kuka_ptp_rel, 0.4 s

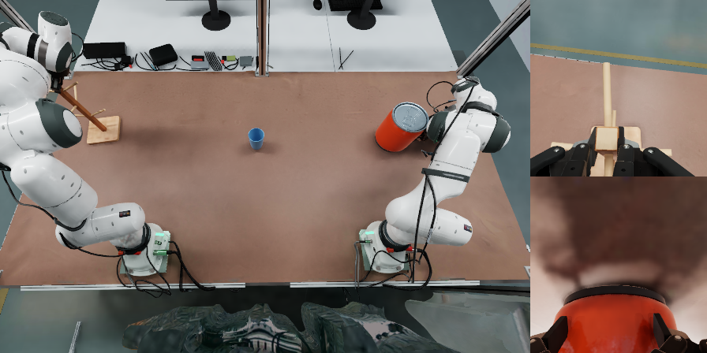R joints -19 58 -27 -76 51 84 24, 536 -762 46, -11 73 -67, -99 -14 0, 89. L joints 12 17 7 -98 37 117 -95, 587 873 326, -8 57 -82, 99 14 1, 23. Camera -166 13 1167, 38 -1 -93, -1 -100 1

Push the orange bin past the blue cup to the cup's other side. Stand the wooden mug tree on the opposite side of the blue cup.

R: PTP_REL {A1 4.88, A2 -5.18, A3 0.39, A4 -9.45, A5 -0.51, A6 4.22, A7 -1.56}
L: PTP_REL {A1 -0.01, A2 -0.49, A3 -0.30, A4 2.45, A5 -1.19, A6 -3.00, A7 2.42}
L: GRIP(0.0)
